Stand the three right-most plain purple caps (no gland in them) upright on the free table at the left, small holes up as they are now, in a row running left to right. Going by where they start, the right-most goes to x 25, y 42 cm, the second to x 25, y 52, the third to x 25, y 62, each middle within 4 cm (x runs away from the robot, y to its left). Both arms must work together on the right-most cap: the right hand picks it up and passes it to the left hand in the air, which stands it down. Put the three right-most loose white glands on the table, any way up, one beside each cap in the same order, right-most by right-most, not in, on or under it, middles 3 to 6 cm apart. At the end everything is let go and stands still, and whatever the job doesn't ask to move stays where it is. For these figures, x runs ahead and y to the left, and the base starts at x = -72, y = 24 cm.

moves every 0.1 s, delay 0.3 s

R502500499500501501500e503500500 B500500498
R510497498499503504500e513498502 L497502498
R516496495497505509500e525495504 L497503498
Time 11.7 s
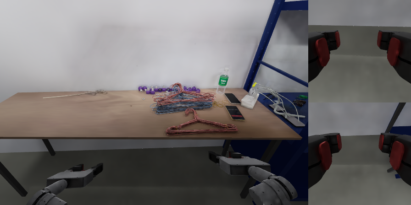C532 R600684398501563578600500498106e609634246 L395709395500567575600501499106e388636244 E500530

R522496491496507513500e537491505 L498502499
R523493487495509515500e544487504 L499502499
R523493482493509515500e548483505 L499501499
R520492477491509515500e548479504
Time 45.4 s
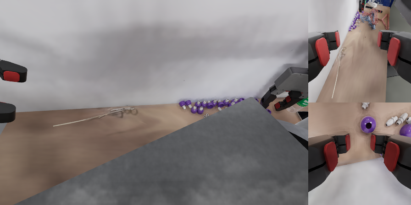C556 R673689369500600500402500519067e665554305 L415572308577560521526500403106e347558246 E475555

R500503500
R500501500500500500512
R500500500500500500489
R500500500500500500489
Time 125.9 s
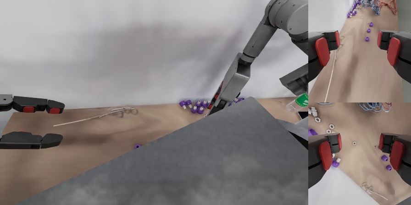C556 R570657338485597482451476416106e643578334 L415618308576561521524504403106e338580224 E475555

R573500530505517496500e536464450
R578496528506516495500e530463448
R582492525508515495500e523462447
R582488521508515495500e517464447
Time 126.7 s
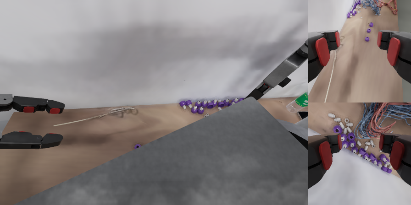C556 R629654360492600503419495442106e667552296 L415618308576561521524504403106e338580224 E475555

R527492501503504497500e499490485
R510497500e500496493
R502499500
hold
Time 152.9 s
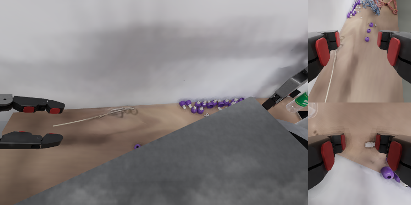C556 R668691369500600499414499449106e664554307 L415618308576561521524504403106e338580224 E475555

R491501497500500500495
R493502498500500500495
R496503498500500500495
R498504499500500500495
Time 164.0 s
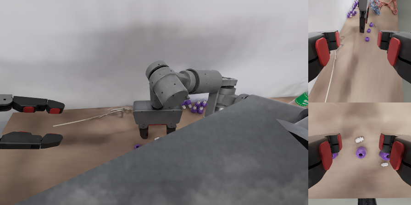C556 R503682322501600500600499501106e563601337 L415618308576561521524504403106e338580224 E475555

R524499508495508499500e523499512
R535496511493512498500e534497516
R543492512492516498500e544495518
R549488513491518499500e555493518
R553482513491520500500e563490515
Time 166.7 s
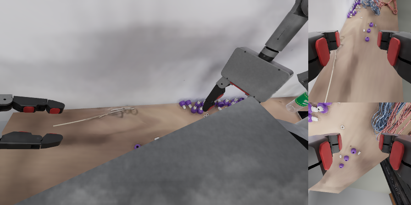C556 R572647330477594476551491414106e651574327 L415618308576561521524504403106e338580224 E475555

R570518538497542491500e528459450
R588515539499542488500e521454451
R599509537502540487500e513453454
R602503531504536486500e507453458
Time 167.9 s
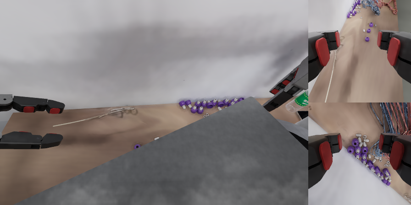C556 R646654358494600501435497424106e666539290 L415618308576561521524504403106e338580224 E475555

hold
R505518506500501499500e500505507
R514558517499503497500e499518525
R521588520498503495500e497530538
R516575513498501495500e496527532
R506535504e498513514
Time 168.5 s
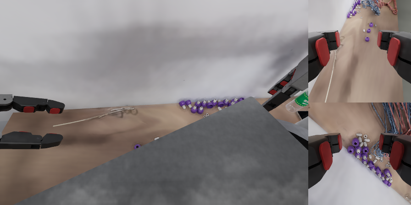C556 R648664361495600501434498425106e666542293 L415618308576561521524504403106e338580224 E475555

R501507501
hold
hold
hold
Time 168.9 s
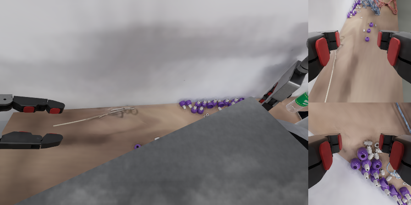C556 R651684363499600498434498425106e665549302 L415618308576561521524504403106e338580224 E475555

hold
R502502501500501500500
R503504502500502500500
R502504501
R502504500500502500500
R503504501500503500500
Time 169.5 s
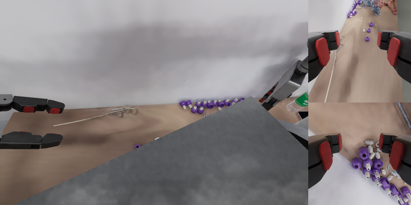C556 R653684364500600499432499426106e665549302 L415618308576561521524504403106e338580224 E475555

R503504501
R501502501500502500500
R500502500
R500504500
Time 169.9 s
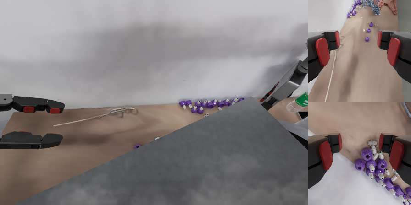C556 R654685365500600500430500428106e665549303 L415618308576561521524504403106e338580224 E475555

R500505500
R500504500
R500504500
R500504500
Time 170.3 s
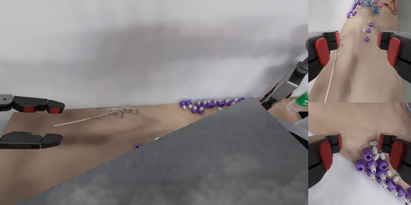C556 R654686365500600499429499429106e665550303 L415618308576561521524504403106e338580224 E475555

R500504500
R500504500
R500503500
R500502500
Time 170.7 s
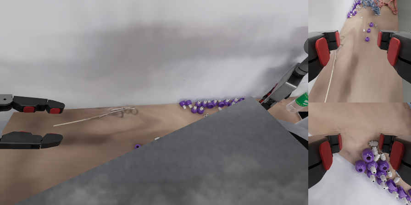C556 R654688365499600499429499429106e665550304 L415618308576561521524504403106e338580224 E475555

hold
hold
hold
hold
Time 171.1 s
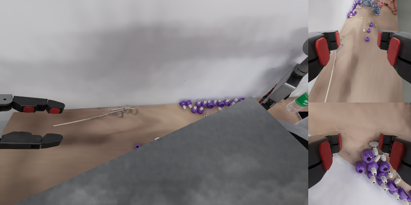C556 R654689365499600499429499429106e665550304 L415618308576561521524504403106e338580224 E475555

R500502500
R501503500
R505502503500502500500
R509500506500505500500
R510501506500507500500
R509502505500507500500
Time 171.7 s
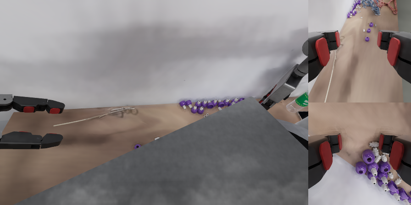C556 R655690366499600499428499430106e665551304 L415618308576561521524504403106e338580224 E475555

R508502504500506500500
R509501504500506500500
R510500504500507500500
R510500504500507500500
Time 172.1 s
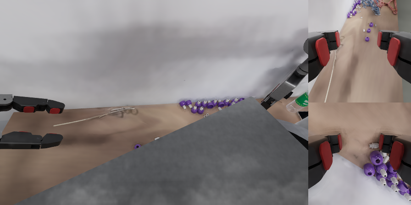C556 R659691368500600500422500437106e665552305 L415618308576561521524504403106e338580224 E475555

R510500503500506500500
R509500503500506500500
R509500503500507500500
R509500502500506500500
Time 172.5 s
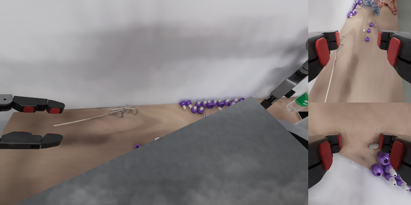C556 R663691369500600500417500444106e664554306 L415618308576561521524504403106e338580224 E475555

R506500501500504500500
R505500501500504500500
R506500502500504500500
R507500502500504500500
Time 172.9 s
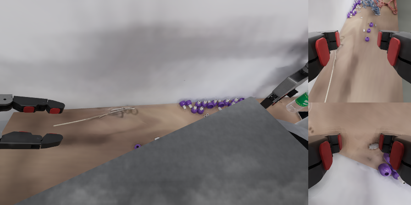C556 R667691370500600500413500451106e664554307 L415618308576561521524504403106e338580224 E475555

R503500501
R503500500500502500500
R504500500500503500500
R505500501500503500500
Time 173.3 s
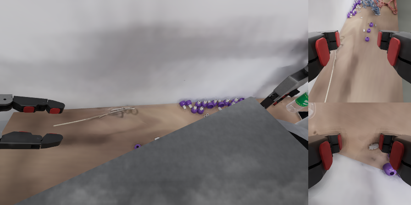C556 R669691371500600500410500456106e664555307 L415618308576561521524504403106e338580224 E475555

R504500501500503500500
R503500500
R500500500
R497500500
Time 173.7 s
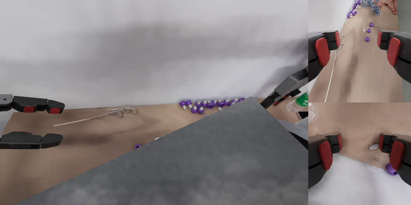C556 R671691371500600500409500460106e664555308 L415618308576561521524504403106e338580224 E475555

R496499499
R497499499
R497500501
R497500502
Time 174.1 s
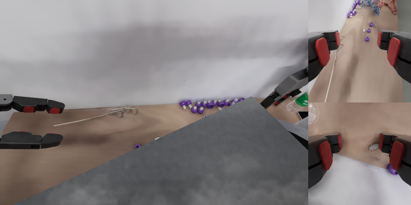C556 R671691371500600499408500461106e664556308 L415618308576561521524504403106e338580224 E475555

R497500502
R496499501
R496499502
R498500501
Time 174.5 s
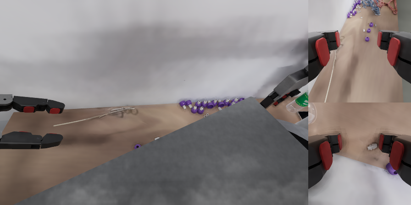C556 R670691371500600499408500461106e664556308 L415618308576561521524504403106e338580224 E475555

hold
hold
hold
hold
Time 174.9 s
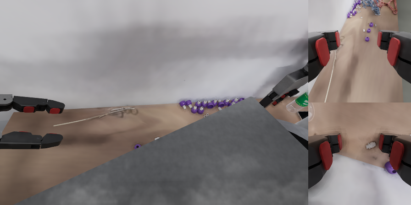C556 R669691371500600499408500461106e664556308 L415618308576561521524504403106e338580224 E475555

R495500500500497500495
R491500499500493500495
R490500499500492500495
R489501499500492501495
R491501499500492500495
R491501499500492500495
R493502499500495500495
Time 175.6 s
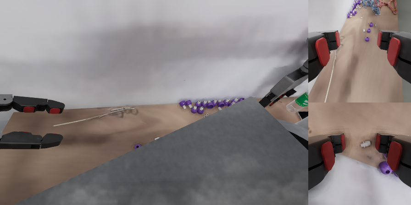C556 R665691371500600499412499453093e664556308 L415618308576561521524504403106e338580224 E475555

R496503499500497500495
R499504499500498500495
R501504499500499500495
R501503500500500500495
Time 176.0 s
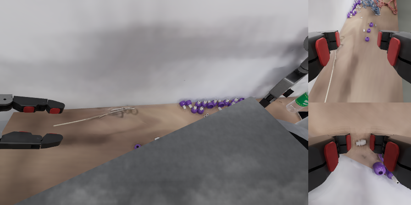C556 R662692371500600499416499445078e664555308 L415618308576561521524504403106e338580224 E475555

R500501500500500500495
R499502499500500500495
R500502500500500500495
R500502500500500500495
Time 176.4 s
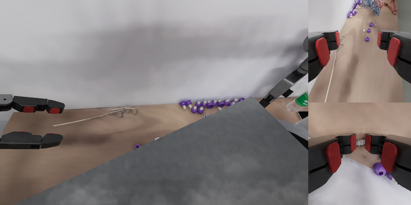C556 R662693371500600500417500444040e664555308 L415618308576561521524504403106e338580224 E475555

R499502500500500500495
R500502500500500500495
R500501500500500500495
R500500500500500500495
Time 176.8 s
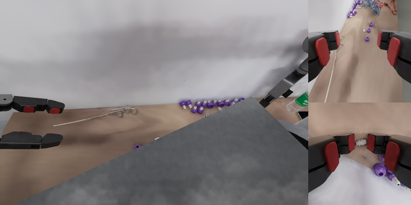C556 R662693371500600500417500444018e664556308 L415618308576561521524504403106e338580224 E475555

R500500500500500500496
hold
hold
hold
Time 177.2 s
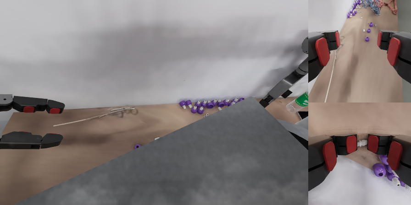C556 R662694371500600500417500444006e664556308 L415618308576561521524504403106e338580224 E475555

R500500500500500500507
hold
R500498500
R500497500
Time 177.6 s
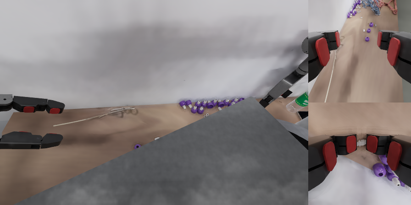C556 R662694371500600500417500444004e664556308 L415618308576561521524504403106e338580224 E475555

R500495500
R501493500
R501490500
R501488500
R500487500
R500487499
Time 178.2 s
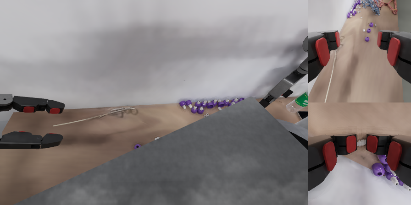C556 R662691370500600499417499444004e664555307 L415618308576561521524504403106e338580224 E475555

R500488497
R501488495
R500492497
R501497499
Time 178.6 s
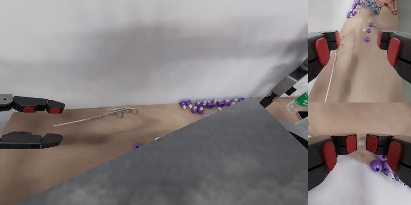C556 R662686370500600499417499444004e665554306 L415618308576561521524504403106e338580224 E475555

hold
hold
hold
hold
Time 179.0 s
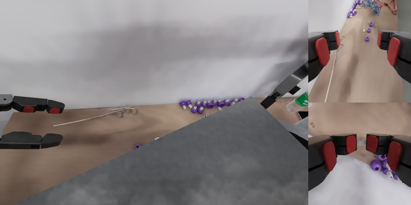C556 R663684369500600499417500444004e665552304 L415618308576561521524504403106e338580224 E475555

R501501496
R502502492
R502502493
R502502493
R502501494
R502501493
R501501494
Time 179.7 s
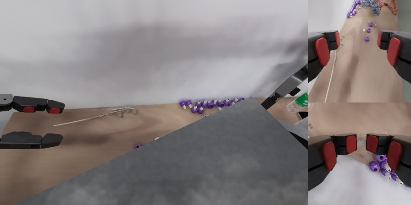C556 R662684367500600500417500444004e665550303 L415618308576561521524504403106e338580224 E475555

R501501495
R501501496
R502501496
R501501496
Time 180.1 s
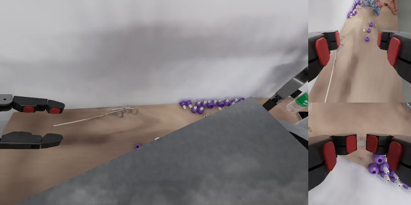C556 R663685364500600500417500445004e665548301 L415618308576561521524504403106e338580224 E475555

R501501496
R501501496
R501501496
R501501496
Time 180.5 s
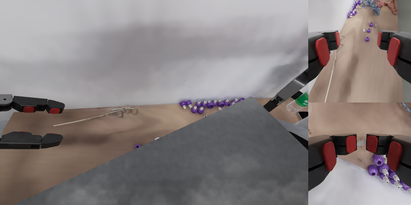C556 R663685363500600500417500445004e665546300 L415618308576561521524504403106e338580224 E475555

R501500496
R501500496
R501501496
R501501496
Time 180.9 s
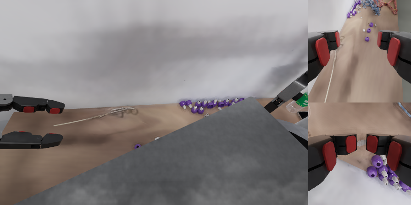C556 R664686361500600500417500445003e665545300 L415618308576561521524504403106e338580224 E475555

R501501497
hold
hold
hold
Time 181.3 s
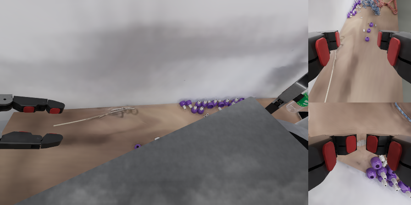C556 R664686360500600500417500445003e665544299 L415618308576561521524504403106e338580224 E475555

hold
R482489505501495503500e501499496
R439459511504484509500e503497485
R403426510508471513500e505497472
R401409499511462512500e505500465
R428419485511463506500e504505467
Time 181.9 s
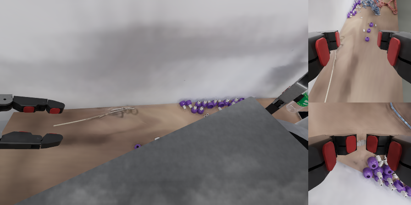C556 R654680360494600501423496436003e666544295 L416618309576561521524504403106e338580224 E475555

R462448483508475501500e503506477
R488480492504490500500e501503489
R498496498
hold
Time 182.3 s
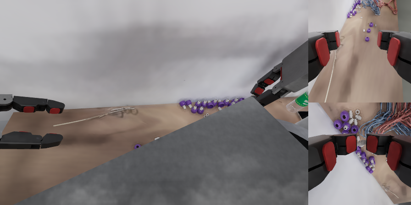C556 R621648358480598509463501407003e668544286 L415618308576561521524504403106e338580224 E475555

hold
hold
R497501499500499500500e500502503
R486505496499494501500e501507511
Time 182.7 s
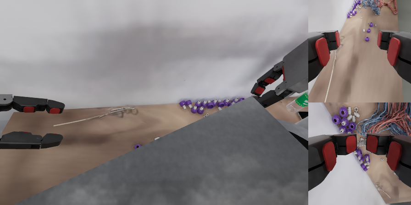C556 R621647357480598509464501407003e668545284 L415618308576561521524504403106e338580224 E475555

R471509492497487501500e500513523
R457512487496480502500e499520535
R448514481496474503500e496526542
R443513477496469504500e491530548
R440511474496466503500e485532555
